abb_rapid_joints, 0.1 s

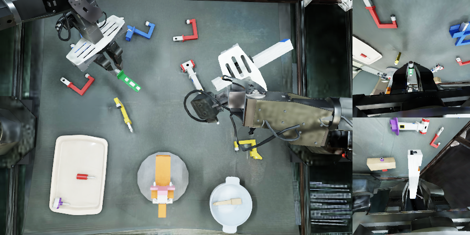R joints -6 -3 18 -30 87 -29, 142 -186 187, 49 -23 -84, 79 53 31, 24. L joints 40 11 14 -25 70 -93, 162 125 100, -36 -18 -92, 76 -63 -17, 13. Camera -3 -2 699, 7 -5 -100, 0 -100 5
T_ROB_R: MoveAbsJ [-6.4,-2.6,17.7,-30.3,86.6,-29.4], vmax, fine, tool0;
T_ROB_R: g_MoveTo 23.9;
T_ROB_L: MoveAbsJ [40.2,11.5,14.2,-24.9,69.9,-93.3], vmax, fine, tool0;
T_ROB_L: g_MoveTo 13.2;

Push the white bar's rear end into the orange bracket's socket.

T_ROB_R: MoveAbsJ [0.6,0.0,12.0,-33.4,92.4,-15.8], vmax, fine, tool0;
T_ROB_R: g_MoveTo 0.0;
T_ROB_L: MoveAbsJ [38.5,9.8,13.5,-29.2,72.7,-103.2], vmax, fine, tool0;
T_ROB_L: g_MoveTo 0.0;
